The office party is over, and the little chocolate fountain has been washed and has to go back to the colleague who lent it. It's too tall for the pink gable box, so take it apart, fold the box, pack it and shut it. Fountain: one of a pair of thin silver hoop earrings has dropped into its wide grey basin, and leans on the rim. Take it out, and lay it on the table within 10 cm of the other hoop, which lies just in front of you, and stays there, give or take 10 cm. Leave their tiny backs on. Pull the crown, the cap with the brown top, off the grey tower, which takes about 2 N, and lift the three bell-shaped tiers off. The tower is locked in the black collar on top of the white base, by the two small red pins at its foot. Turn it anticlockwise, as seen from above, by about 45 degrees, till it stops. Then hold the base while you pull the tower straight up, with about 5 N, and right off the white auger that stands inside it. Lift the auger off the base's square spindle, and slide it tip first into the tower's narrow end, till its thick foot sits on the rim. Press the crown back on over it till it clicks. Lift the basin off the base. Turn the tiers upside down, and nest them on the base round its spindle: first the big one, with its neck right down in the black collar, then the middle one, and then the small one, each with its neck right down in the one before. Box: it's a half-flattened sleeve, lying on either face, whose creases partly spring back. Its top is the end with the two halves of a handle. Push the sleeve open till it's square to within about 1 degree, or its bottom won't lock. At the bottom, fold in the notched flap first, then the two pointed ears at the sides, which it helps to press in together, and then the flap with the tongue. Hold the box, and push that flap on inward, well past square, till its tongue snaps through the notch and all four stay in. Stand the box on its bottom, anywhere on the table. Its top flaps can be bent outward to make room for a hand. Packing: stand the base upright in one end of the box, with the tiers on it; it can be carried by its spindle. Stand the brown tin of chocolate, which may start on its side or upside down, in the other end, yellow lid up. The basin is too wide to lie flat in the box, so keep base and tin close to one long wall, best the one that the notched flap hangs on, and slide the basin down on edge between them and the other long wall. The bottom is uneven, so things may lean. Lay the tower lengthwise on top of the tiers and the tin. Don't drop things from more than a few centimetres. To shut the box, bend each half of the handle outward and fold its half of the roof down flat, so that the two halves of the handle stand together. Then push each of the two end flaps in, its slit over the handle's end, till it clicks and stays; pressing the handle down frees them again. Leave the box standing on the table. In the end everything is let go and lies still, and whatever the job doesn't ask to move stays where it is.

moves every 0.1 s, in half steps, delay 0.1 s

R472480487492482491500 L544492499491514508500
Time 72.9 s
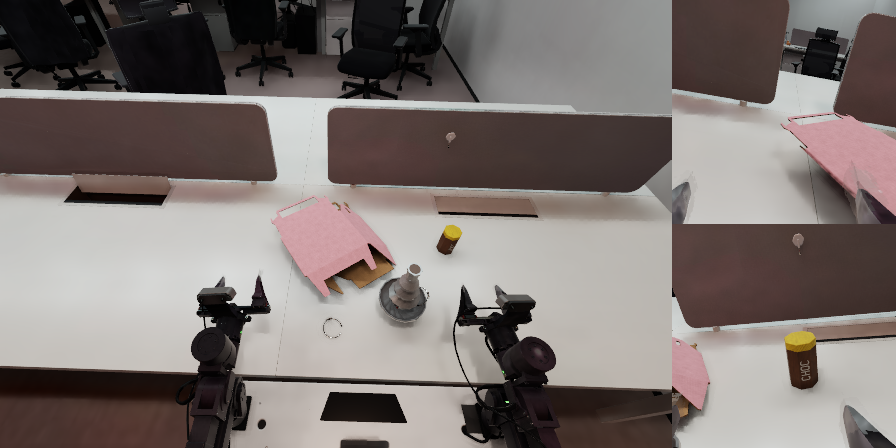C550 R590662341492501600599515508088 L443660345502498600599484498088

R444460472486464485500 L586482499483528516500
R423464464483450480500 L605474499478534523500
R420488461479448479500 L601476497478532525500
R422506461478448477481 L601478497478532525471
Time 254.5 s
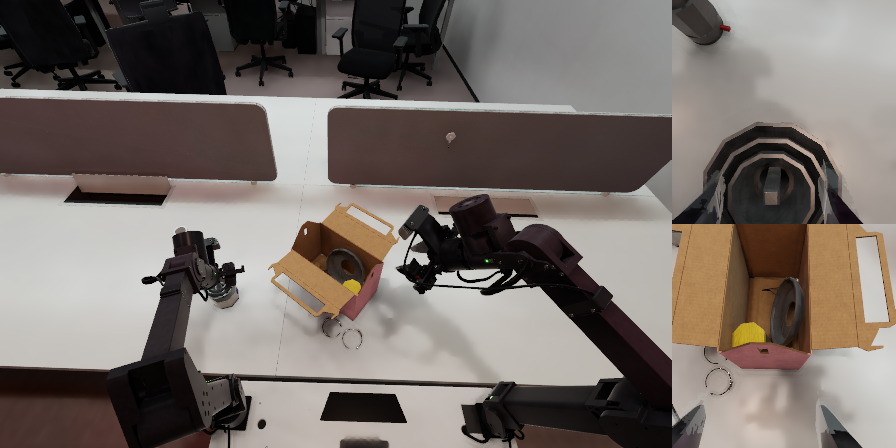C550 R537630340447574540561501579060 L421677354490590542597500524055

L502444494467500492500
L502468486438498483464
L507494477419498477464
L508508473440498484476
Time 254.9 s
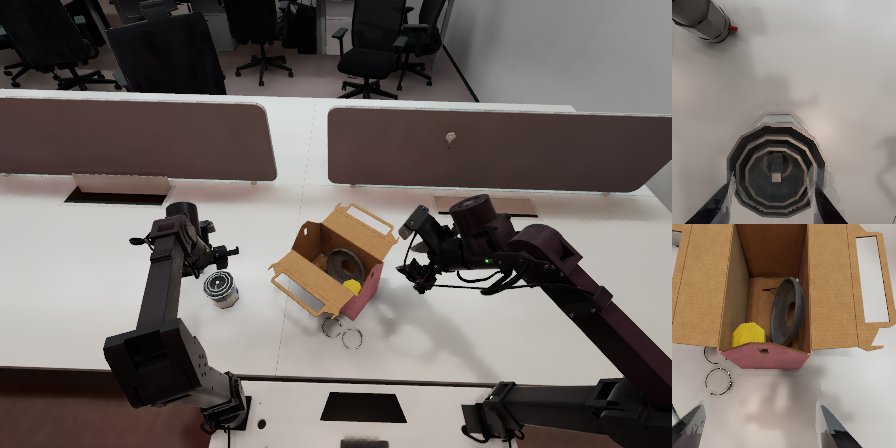C550 R537630340447574540561501579060 L420670356498599513597499525025

L508502473471500493494
L503494484492500500500
L500498492
L502498494
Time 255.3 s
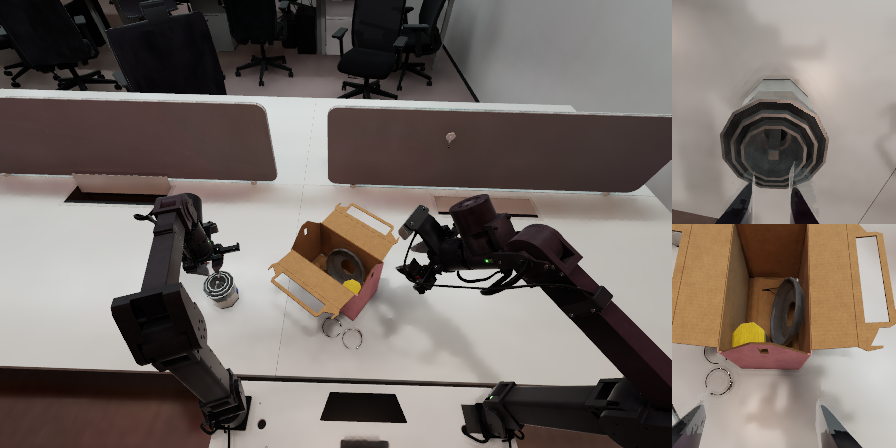C550 R537630340447574540561501579060 L421670353500600501597499525019

L502498494
L502498494
hold
hold
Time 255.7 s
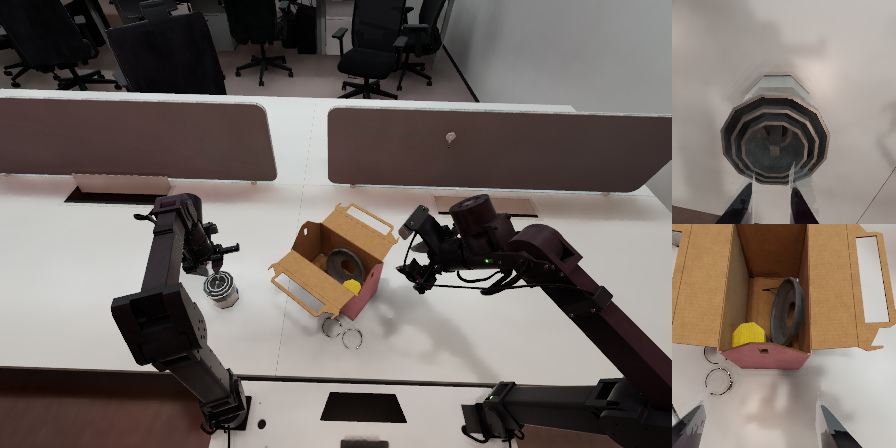C550 R537630340447574540561501579060 L421670353500600500597500525019

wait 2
L500518500
L500534500
L499544502502498501500
L498544506
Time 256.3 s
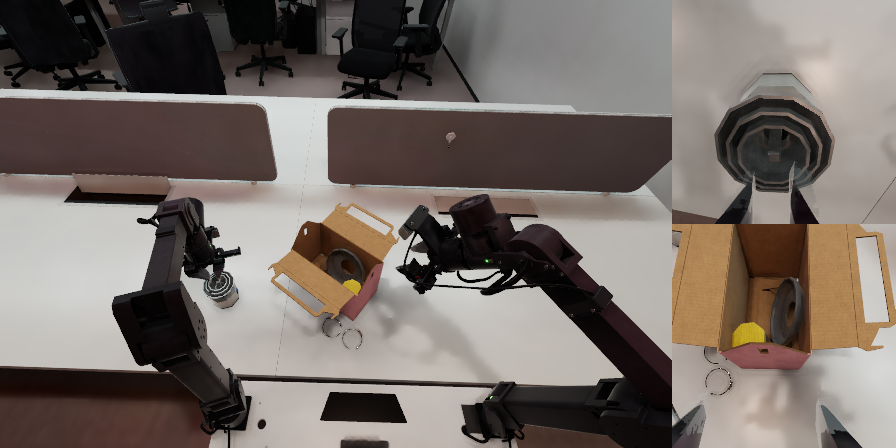C550 R537630340447574540561501579060 L421675352501600499597500526019

L498536506
L498530506
L499528504
L499528504
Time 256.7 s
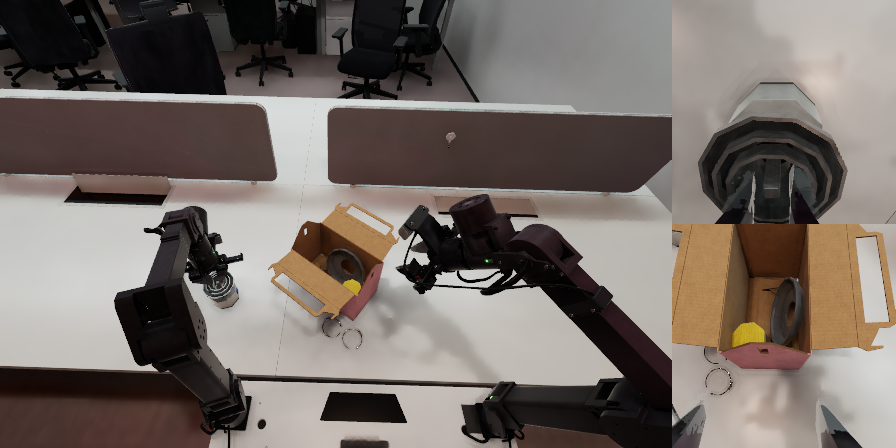C550 R537630340447574540561501579060 L421681352500600500597500526019

L499518504
L499508504
L499504502500500500480
L499504502500500500480
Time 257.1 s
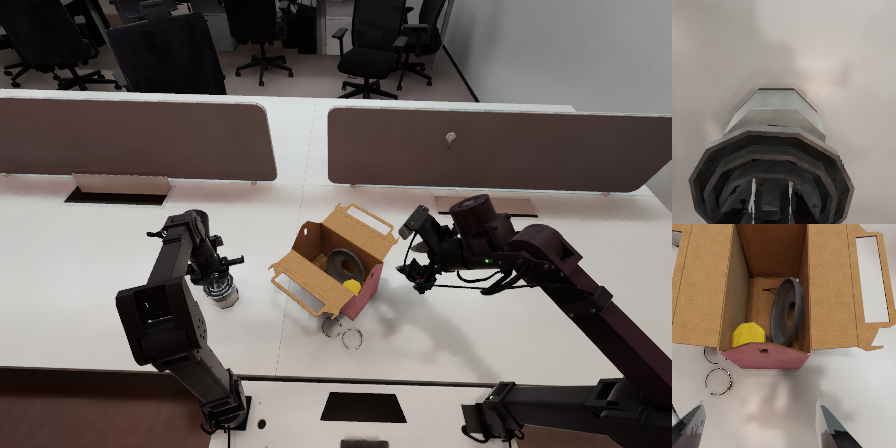C550 R537630340447574540561501579060 L421683352500600500597500526009

L500504500500500500492
L499504502500500500491
L499504502500500500491
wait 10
L499484502
L499464502
L508436500502520501491
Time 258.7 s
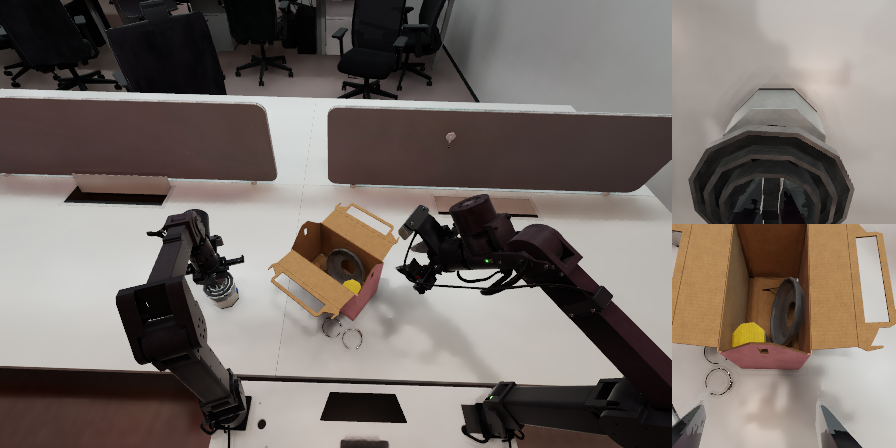C550 R537630340447574540561501579060 L421682353500600500597500526009

L515416498506540502491
L524406497508560502491
L526404496509568505491
L528406496509574505491
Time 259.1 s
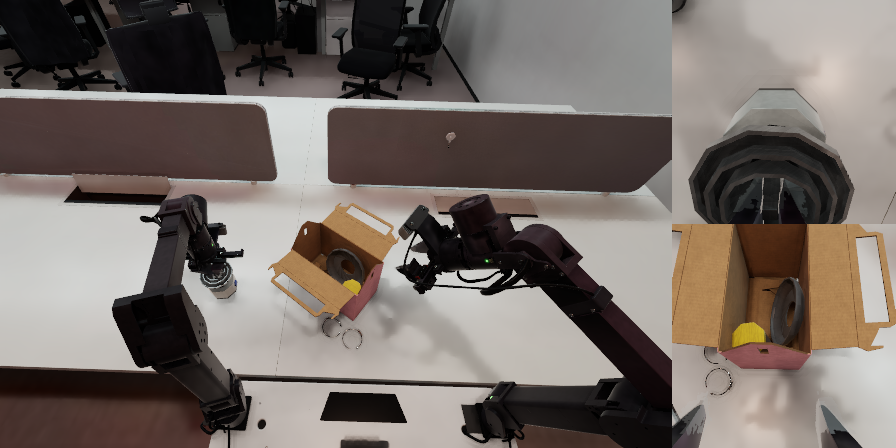C550 R537630340447574540561501579060 L425665354499600505599502490009

L529406494509574505491
L541416496511574505491
L553426497513574506491
L569438500515574507491
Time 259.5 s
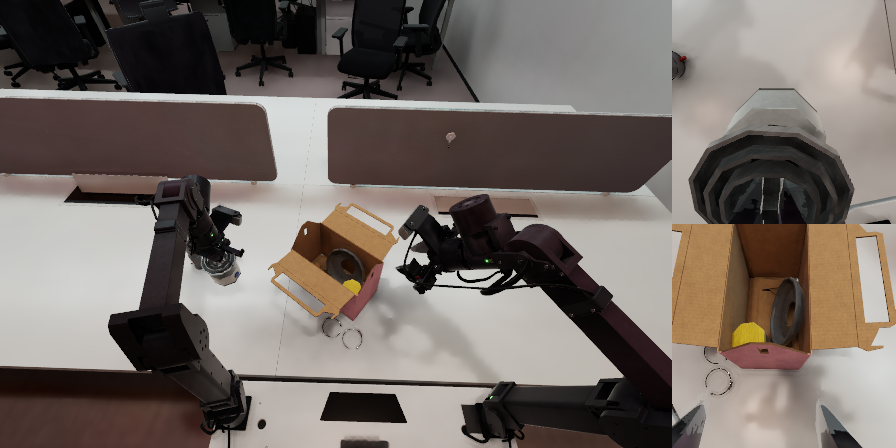C550 R537630340447574540561501579060 L433652355499599512585508447009

L577444502517574507491
L580446504517572507491
L576448504518570510491
L574448504518570510491
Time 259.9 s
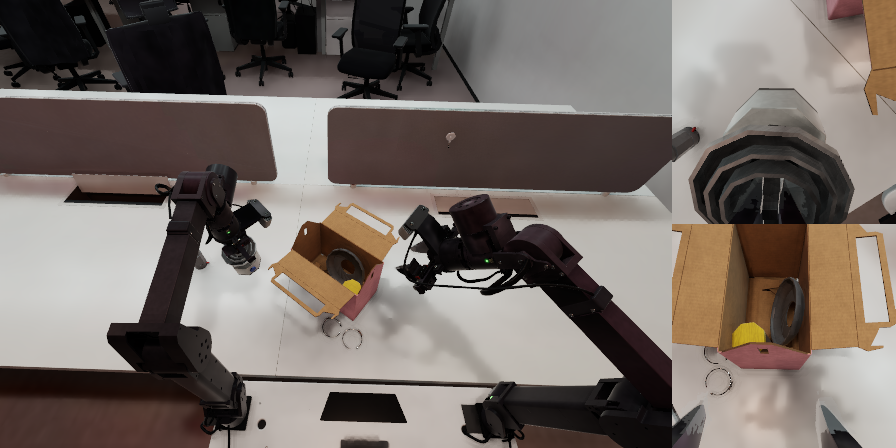C550 R537630340447574540561501579060 L446646357502598520557515419009

L576448504520570510491
L578450505519572508491
L578456505518572510491
L582468500516572509491
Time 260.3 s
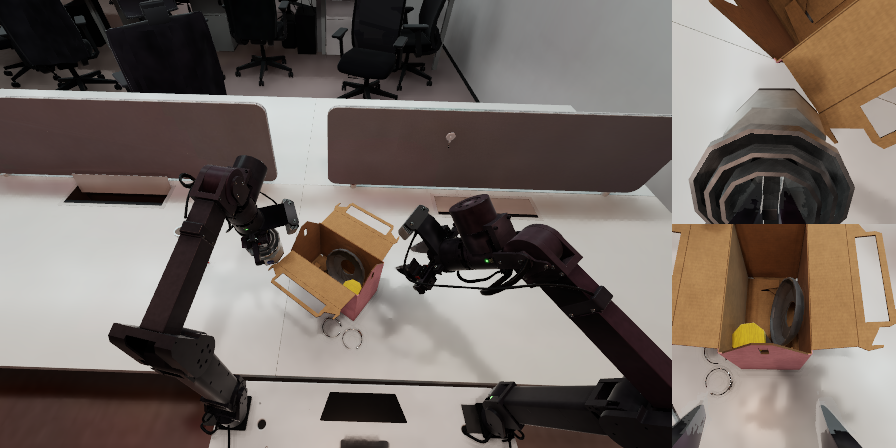C550 R537630340447574540561501579060 L463638358508596528509527404009

L585478495514572510491
L584486499515570513491
L585488503515570511491
L575490527520570510491
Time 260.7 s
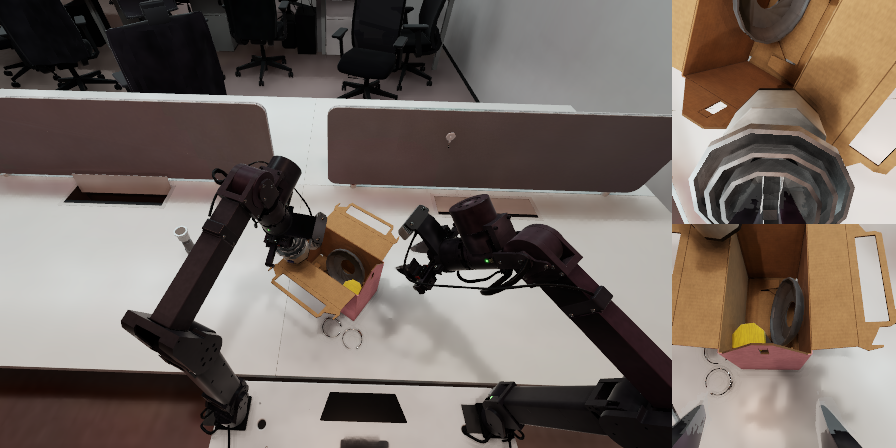C550 R537630340447574540561501579060 L477638357512595528469530410009

L567492548522570509491
L539490537518546503491
L516484515511522499491
L504480499507506496491
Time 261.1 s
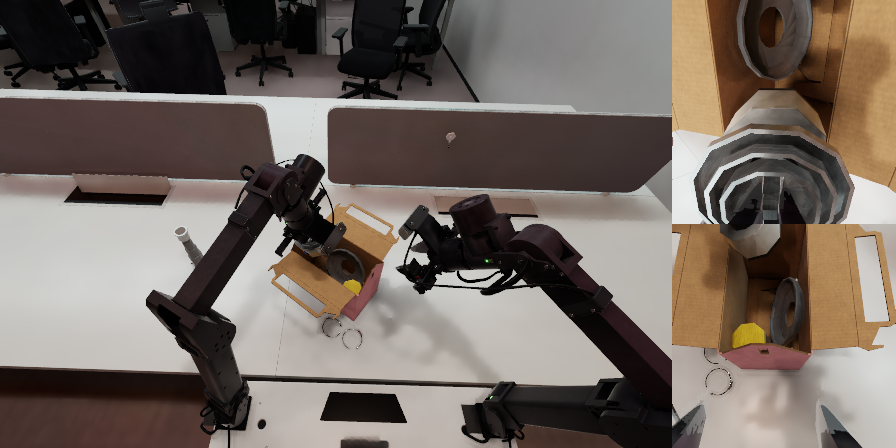C550 R537630340447574540561501579060 L485640363516594530443534425009

L502482499506502495491
L502484499506502495491
L502482499506502495491
L502484501504500495491
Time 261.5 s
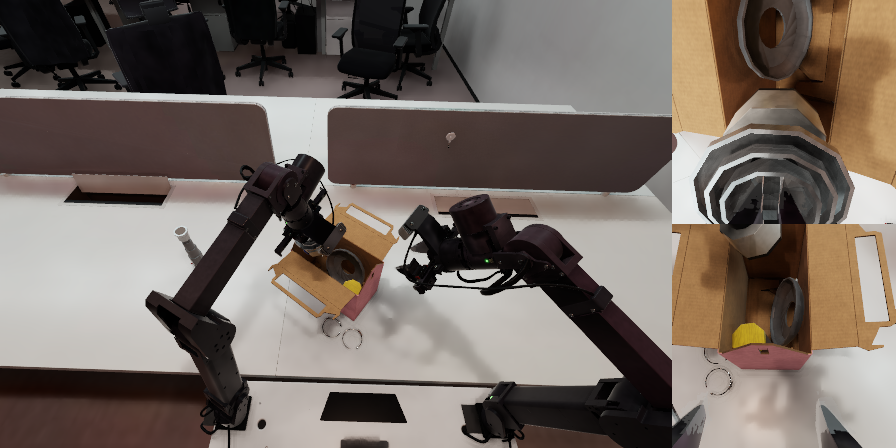C550 R537630340447574540561501579060 L485639363517594531442535426009

L502488501
L500494500
hold
hold
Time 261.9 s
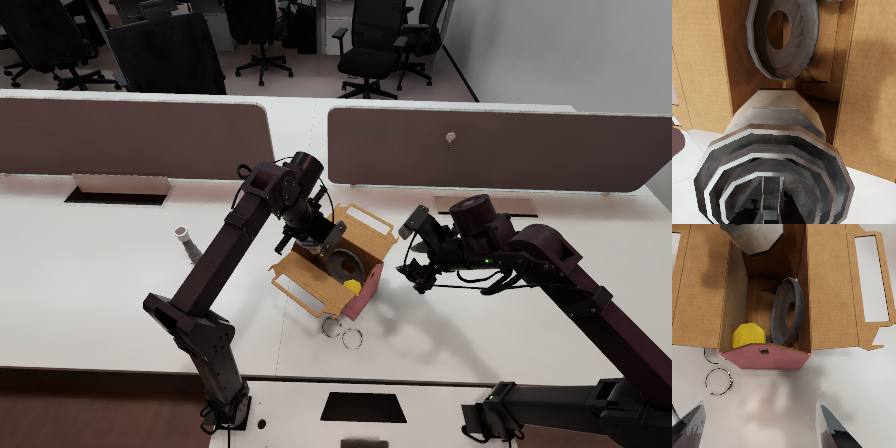C550 R537630340447574540561501579060 L486638363518593532442536427009

hold
L504524507490502505491
L506550514478502510491
L507574519471502514491
L504578516471500514491
L499572510476500511491
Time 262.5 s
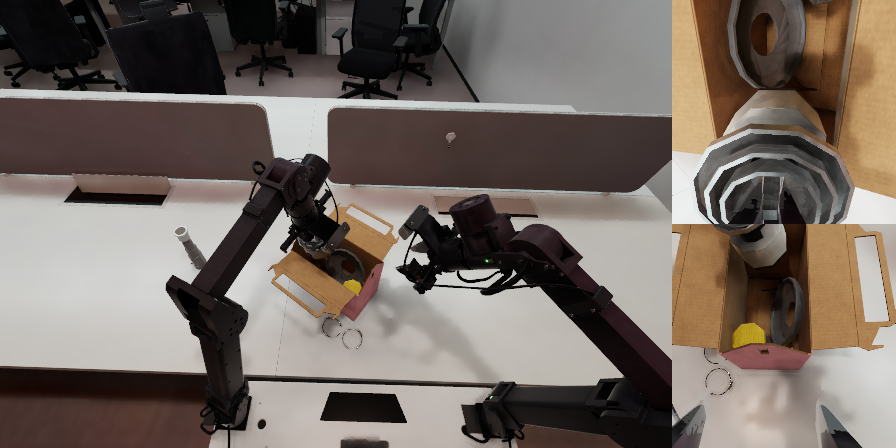C550 R537630340447574540561501579060 L488650367511598517440520423009

L498574508478500510491
L494574506480502511491
L495574509482502511491
L497568510483500509491
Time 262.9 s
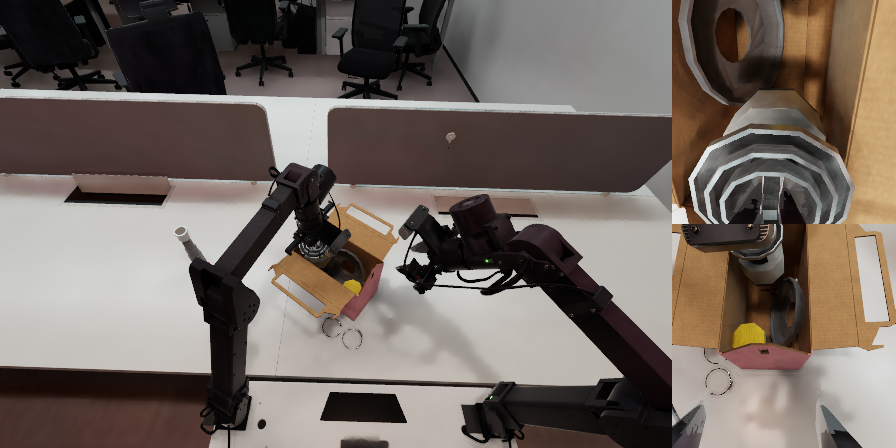C550 R537630340447574540561501579060 L487661369507600507439510422009

L498564508483500509491
L497556503485500508491
L496548501488500505491
L497540497493500504491
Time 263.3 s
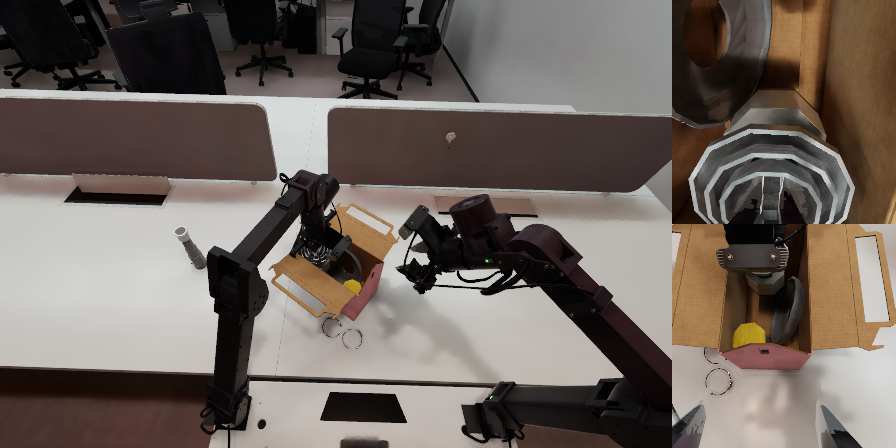C550 R537630340447574540561501579060 L488670371503600500439502421009

L495538496495500503491
L495536494
L495532494
L495518494
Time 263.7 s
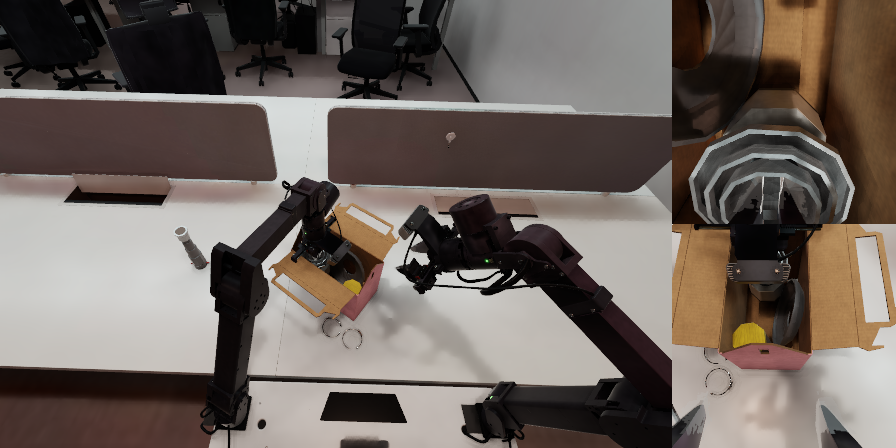C550 R537630340447574540561501579060 L488677371502600499439501421009

L495506494
L494502492
L494502492
L494500492
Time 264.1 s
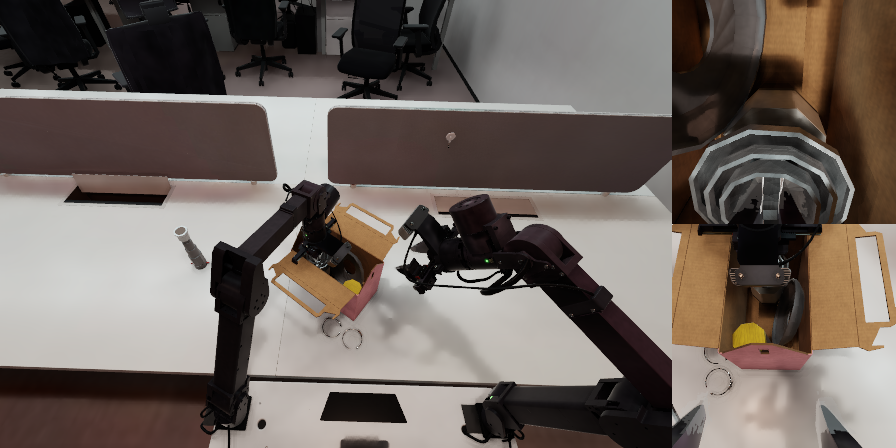C550 R537630340447574540561501579060 L488678371503600499439501421009

L494500492
L494500492
L495500494
L497500497
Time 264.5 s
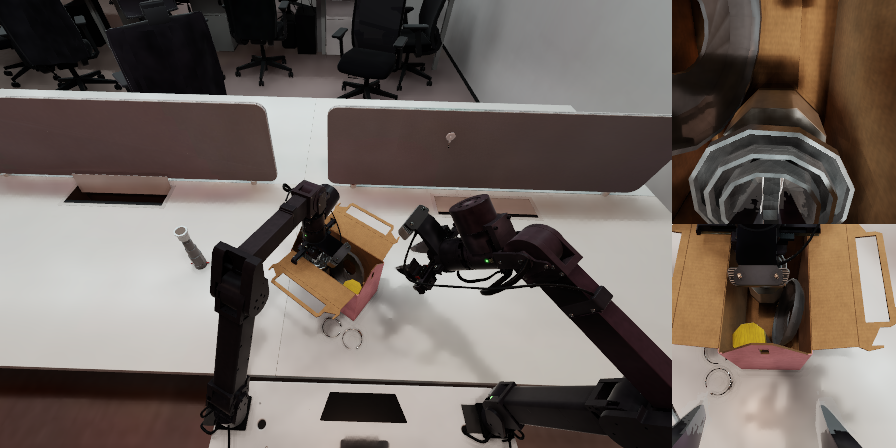C550 R537630340447574540561501579060 L487678370502600498439500421009

hold
hold
hold
hold
L500500500499500502514
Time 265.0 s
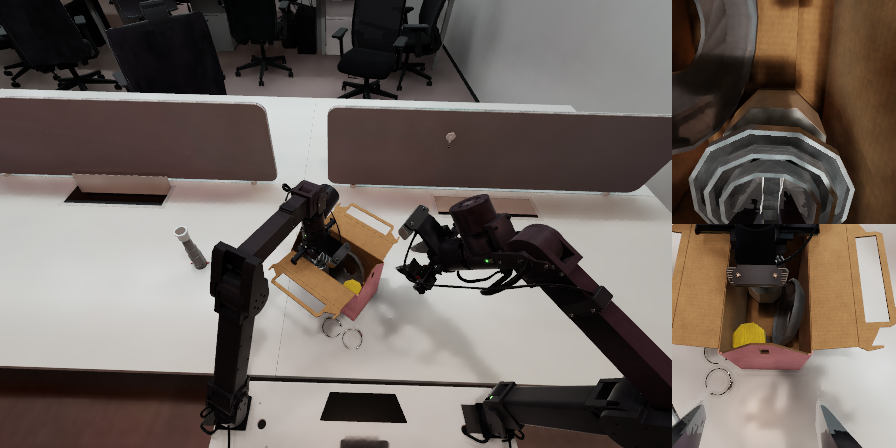C550 R537630340447574540561501579060 L487678370502600498439499421010

L500500500499500502510
L500486500500500500508
L499474502
L502448499505500497500
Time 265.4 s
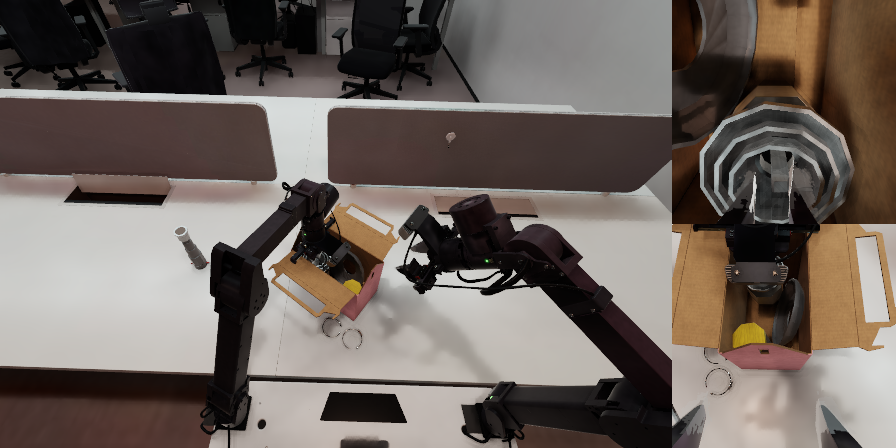C550 R537630340447574540561501579060 L487673371502600499439501421018

L504432495510500495500
L500416492515498492500
L500408492520496489500
L472414477523464480500
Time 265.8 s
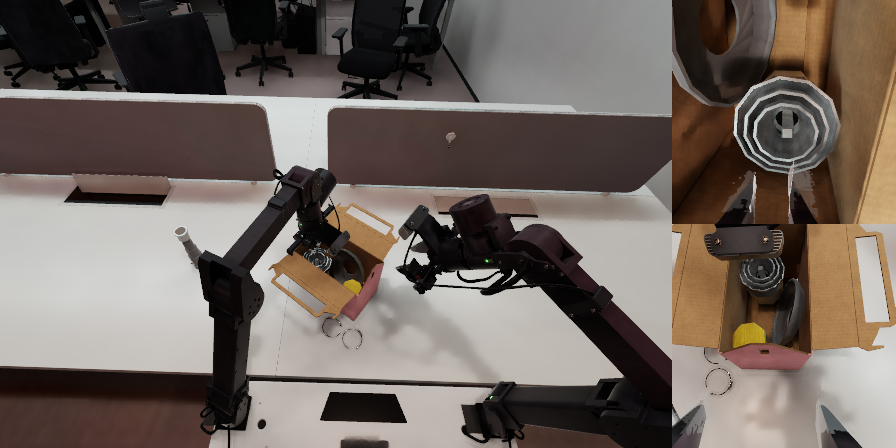C550 R537630340447574540561501579060 L486657369509599512442514420018

L444420464524434470500
L422442487525414460500
L418466515526408456500
L410498550527410452500
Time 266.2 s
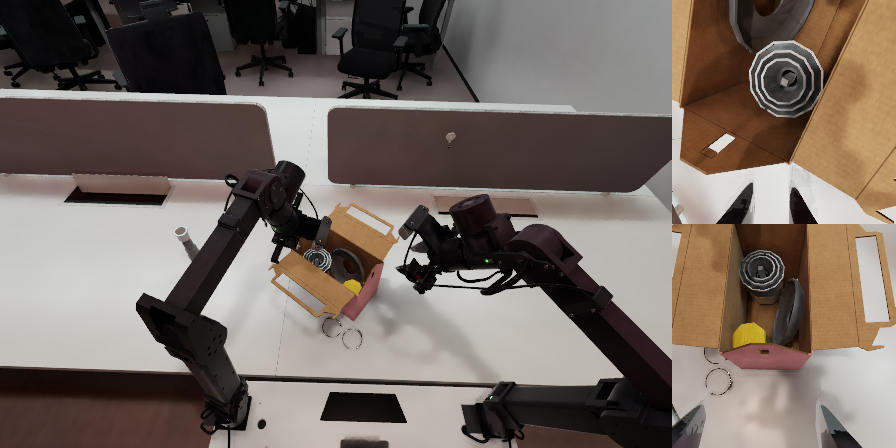C550 R537630340447574540561501579060 L472646365517593532486534407018

L404510573530412449500
L398514586535414448500
L399512584537416447500
L393518555542420444537
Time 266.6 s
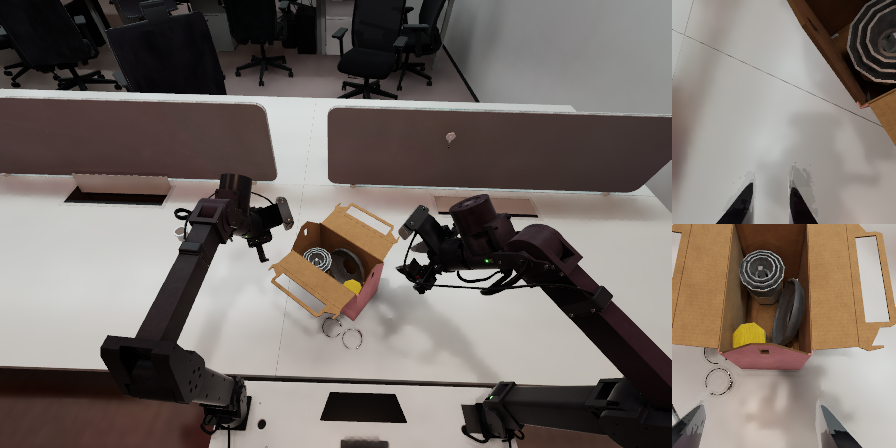C550 R537630340447574540561501579060 L452650376517579559548545425018

L389528529547422443537
L385532500548428446525
L385534486552432447507
L384534477553438449500
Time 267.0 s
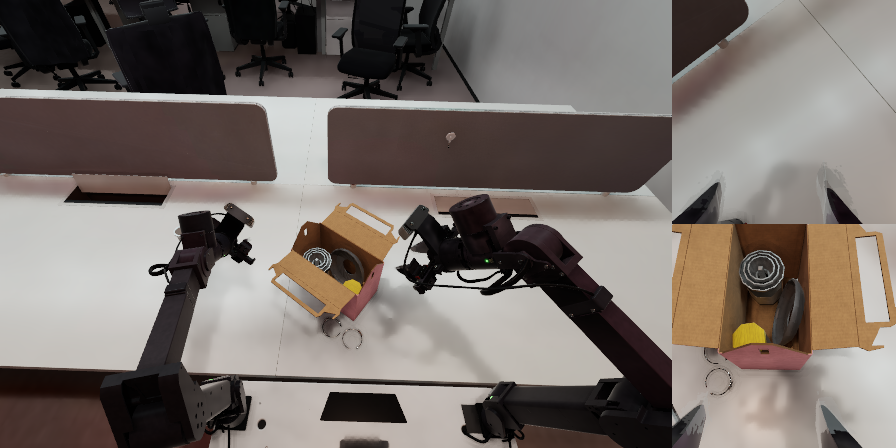C550 R537630340447574540561501579060 L429660374504557582588536471055

L382532475556444454500
L383530473557452459500
L382532470558456461500
L405550496549468471500
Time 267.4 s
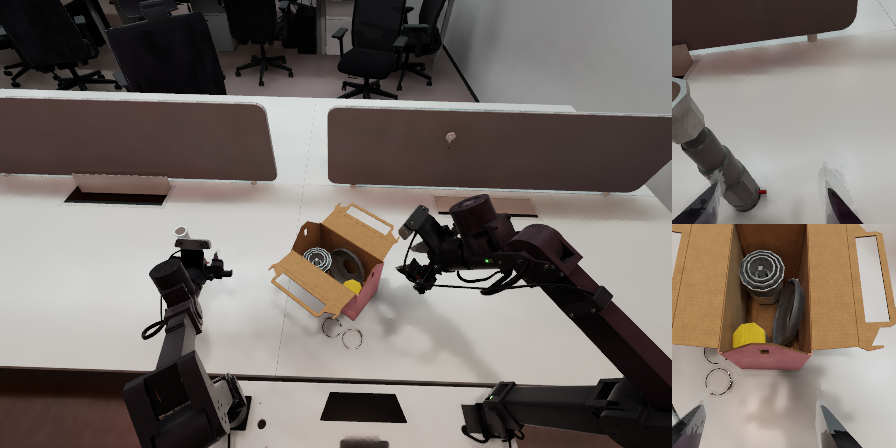C550 R537630340447574540561501579060 L404674366482530594598509516055

L428566522539478483500
L464534522527490494500
L484494510518496501500
L494478505511498505500
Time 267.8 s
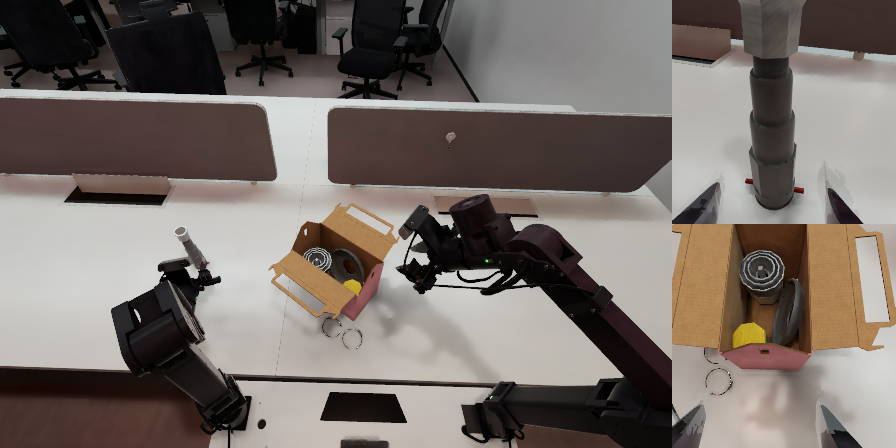C550 R537630340447574540561501579060 L397681369477519596597501523055

L498494501
hold
hold
hold
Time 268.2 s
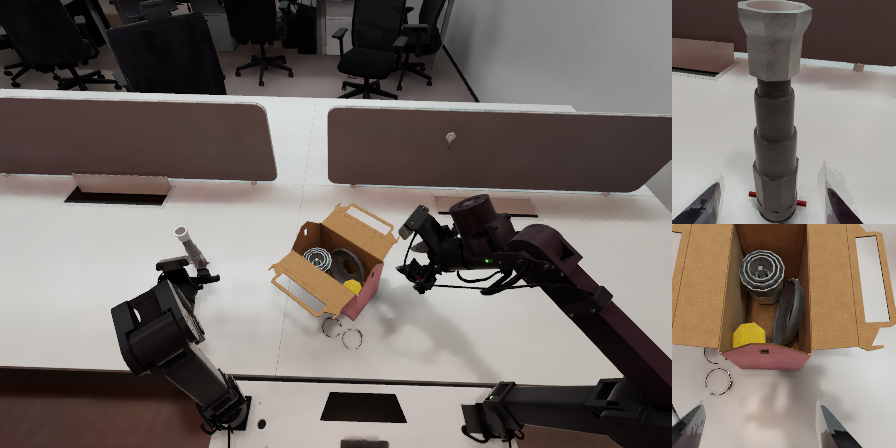C550 R537630340447574540561501579060 L397680369477518596597501523055

hold
hold
hold
L494510527
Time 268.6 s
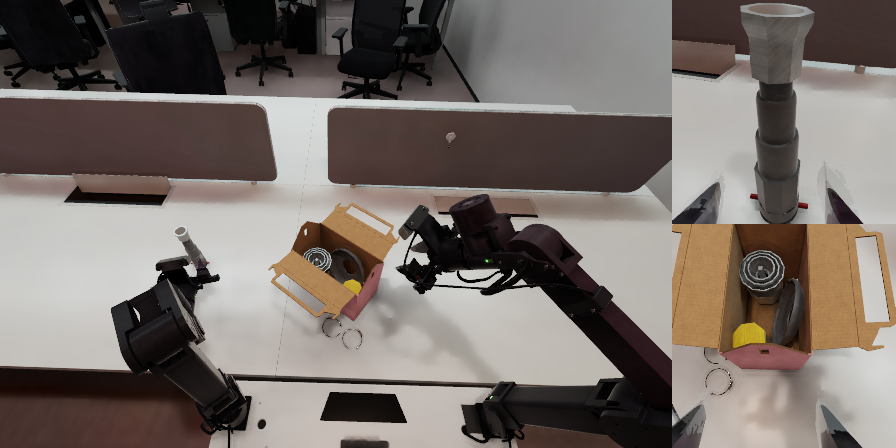C550 R537630340447574540561501579060 L397680369477517596597501524055

L488518553
L488514553
L490506541
L489504536
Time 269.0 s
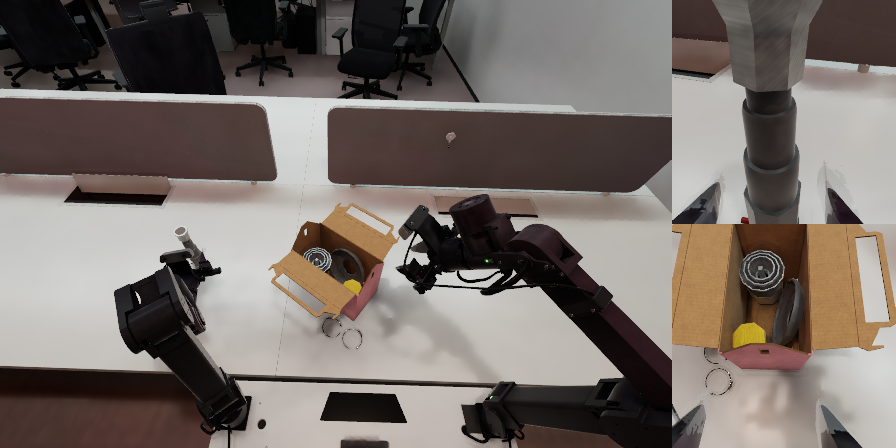C550 R537630340447574540561501579060 L395683378477518596597501523055

L489504536
L494504521
L498504508
L500504500499500498465
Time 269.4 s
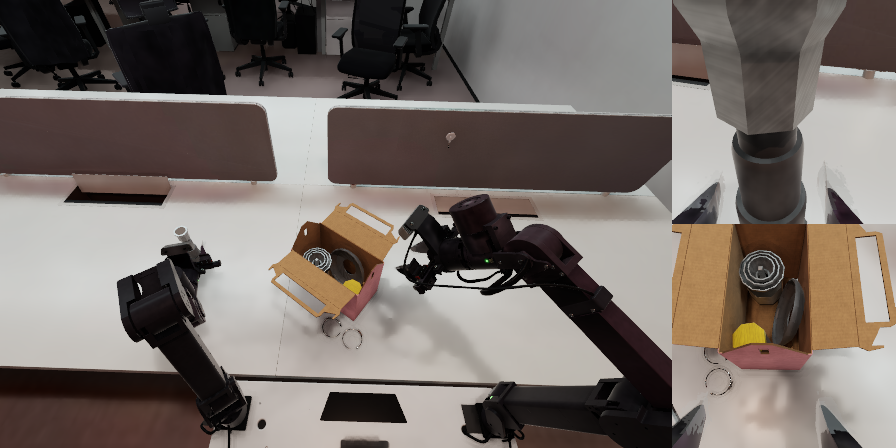C550 R537630340447574540561501579060 L394683382476517596597501524055

L500502500499500498465
L500502500499500498477
L500504500498500499490
L500502500498500499490
